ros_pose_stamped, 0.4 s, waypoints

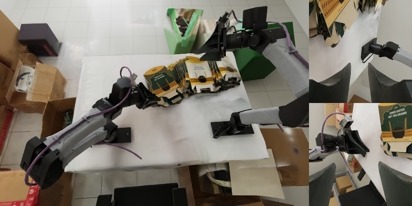R 250 -113 288, 25 88 -40, 21 -45 -87, 70. L 129 77 125, 39 -81 -44, 9 -44 89, 28. Camera -176 132 776, 41 -7 -91, -8 -100 4
right_pose: {position: {x: 0.2497, y: -0.1126, z: 0.2883}, orientation: {x: -0.836, y: -0.023, z: -0.161, w: 0.525}}
right_gripper: {position: 0.0702}
left_pose: {position: {x: 0.1287, y: 0.0772, z: 0.1254}, orientation: {x: 0.835, y: 0.142, z: 0.148, w: 0.510}}
left_gripper: {position: 0.0276}

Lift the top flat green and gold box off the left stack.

right_pose: {position: {x: 0.2496, y: -0.1126, z: 0.2884}, orientation: {x: -0.835, y: -0.023, z: -0.162, w: 0.525}}
right_gripper: {position: 0.0703}
left_pose: {position: {x: 0.1285, y: 0.0902, z: 0.0981}, orientation: {x: 0.850, y: 0.168, z: 0.183, w: 0.465}}
left_gripper: {position: 0.0280}
